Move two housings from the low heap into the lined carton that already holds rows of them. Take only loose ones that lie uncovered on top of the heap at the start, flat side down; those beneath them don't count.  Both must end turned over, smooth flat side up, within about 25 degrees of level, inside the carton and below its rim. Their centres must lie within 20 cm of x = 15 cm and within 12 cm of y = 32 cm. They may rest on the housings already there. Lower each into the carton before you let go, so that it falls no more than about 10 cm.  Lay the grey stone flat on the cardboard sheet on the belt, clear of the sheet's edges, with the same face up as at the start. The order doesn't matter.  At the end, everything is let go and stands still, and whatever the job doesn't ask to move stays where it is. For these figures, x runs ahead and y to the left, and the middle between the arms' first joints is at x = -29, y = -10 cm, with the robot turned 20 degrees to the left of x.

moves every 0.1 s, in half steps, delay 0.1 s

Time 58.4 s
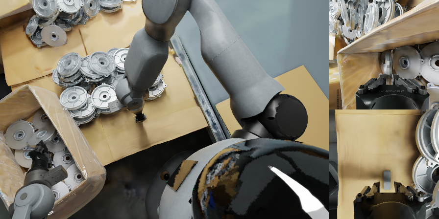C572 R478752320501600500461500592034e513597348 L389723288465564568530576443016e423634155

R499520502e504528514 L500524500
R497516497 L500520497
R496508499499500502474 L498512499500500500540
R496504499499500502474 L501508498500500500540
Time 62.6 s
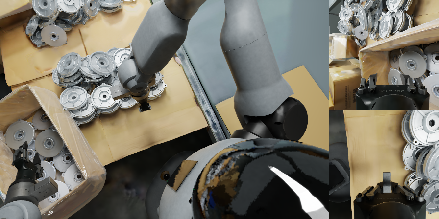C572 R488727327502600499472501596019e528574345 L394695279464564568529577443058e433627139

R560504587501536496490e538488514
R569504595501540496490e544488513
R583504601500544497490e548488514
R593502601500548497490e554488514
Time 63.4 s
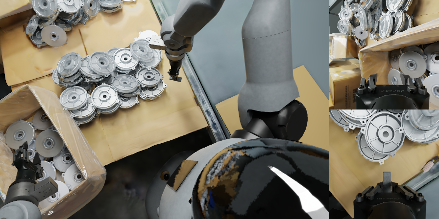C572 R524728363504600494536504593019e549569350 L394695279464564568530577443058e433627139

R644502571499560502490e572496511
R649502562500560503490e573498509
R656504547500560503490e575502508
R660506533500560503490e575506508
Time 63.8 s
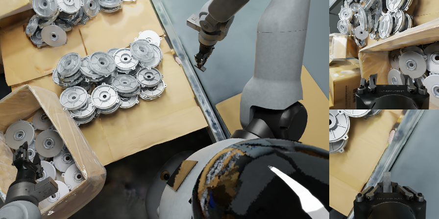C572 R553728375499600492571506570019e563569352 L394695279464564568530577443058e433627139

R662510518502560504490e576510506
R664512504502558504490e574514505
R664512488500556503490e571518505
R661514476500552500490e568520502
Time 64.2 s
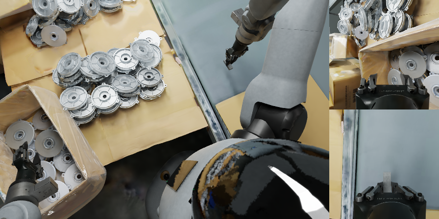C572 R585730375492600495593509536019e577571353 L394695279464564568530577443058e433627139

R657514465501550498490e566522503
R650514451501548498490e564526501
R644514440501544498490e560528500
R635514433500540497490e557530501
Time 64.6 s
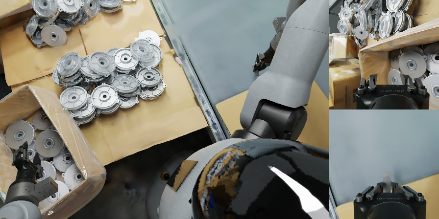C572 R615733367491600499600509503019e589575353 L394695279464564568530577443058e433627139

R627512426499538494490e552530500
R614510426499534494490e547528500
R603508424499530494490e541528501
R593504426498524493490e537528500
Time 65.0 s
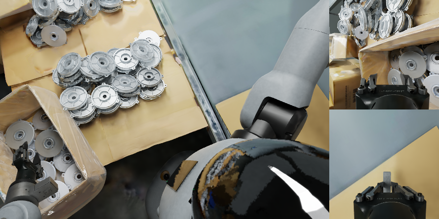C572 R638734352494600501597506478019e599580353 L394695279464564568530577443058e433627139

R582502430498520493490e533526499
R568502440499518494490e527524499
R556502445498516496490e524522499
R544500456498512496490e518516500
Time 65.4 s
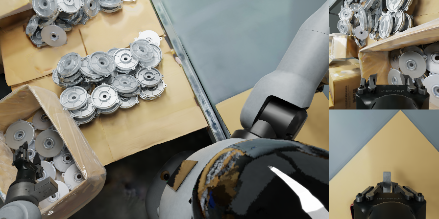C572 R652734339498600501594502466019e604585353 L394695279464564568530577443058e433627139

R533500470498508496490e511512499
R518500481e507508501
R506502492e503504500
hold
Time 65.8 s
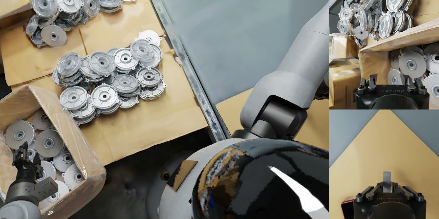C572 R656734335500600500593500462019e606587353 L394695279464564568530577443058e433627139

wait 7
R500514500
R500526500
R497538500
R497538503e532514487
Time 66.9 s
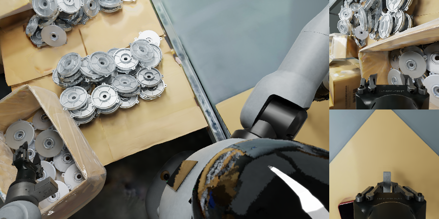C572 R656739335500600500593500462019e609589352 L394695279464564568530577443058e433627139

R497534503e533508483
R496526505
R497522500
R500518500
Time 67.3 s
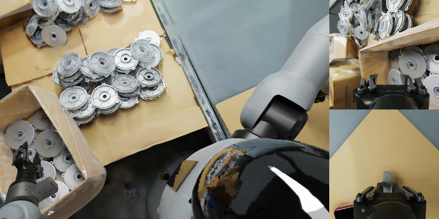C572 R656745335500600500593500462019e613592350 L394695279464564568530577443058e433627139

R500514503e517502489
R500510503e518496484
R497510503
R499510502
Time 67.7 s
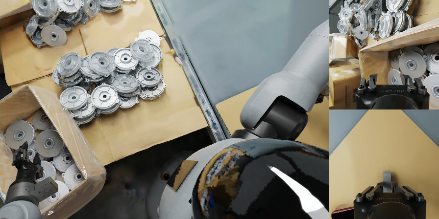C572 R656747335500600500593500462019e616593349 L394695279464564568530577443058e433627139

R498510499
R500506500500500500520
R502504501500500500520e514494486
R502502501500500500516e514494486
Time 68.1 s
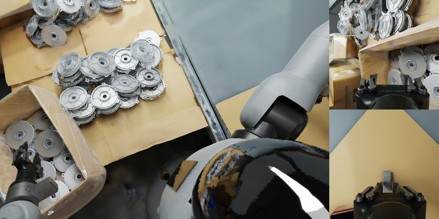C572 R656749335500600499593500463033e617594349 L394695279464564568530577443058e433627139

R499500504502502501505
hold
hold
hold
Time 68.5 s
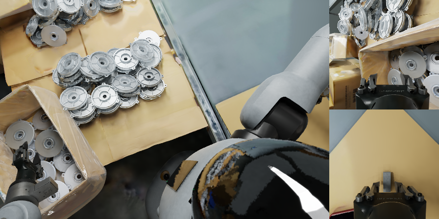C572 R656749335500600500593500462037e617591347 L394695279464564568530577443058e433627139

hold
R500472500
R500448500
R501420498
R498408496
R500416500e478422461
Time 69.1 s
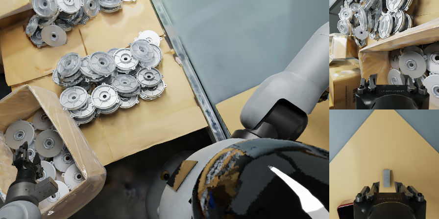C572 R656735335499600500593501462037e614582344 L394695279464564568530577443058e433627139

R498432499e484434460
R497464500
R496488499
R494500498
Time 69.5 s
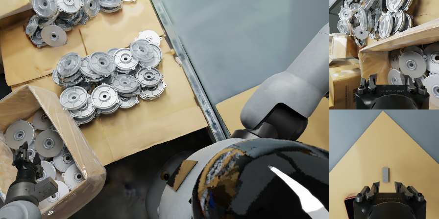C572 R656726336500600500592500462037e612573340 L394695279464564568530577443058e433627139

R497500497
hold
hold
hold
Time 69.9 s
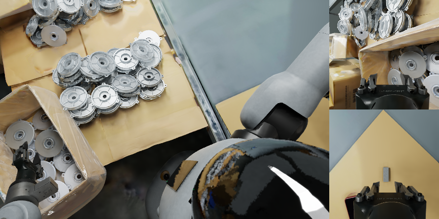C572 R656726335500600500592500462037e612573340 L394695279464564568530577443058e433627139

hold
hold
hold
hold
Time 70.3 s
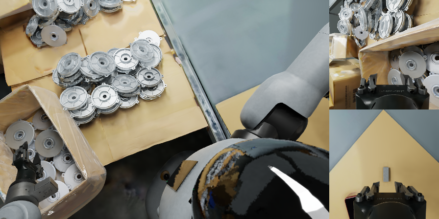C572 R656726335500600500593500462037e612573339 L394695279464564568530577443058e433627139

hold
hold
hold
hold
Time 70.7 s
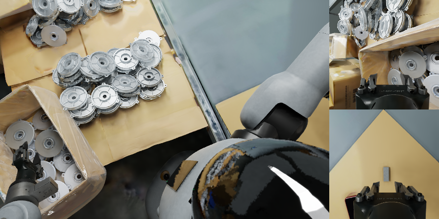C572 R656726335500600500593500462037e612573339 L394695279464564568530577443058e433627139

done
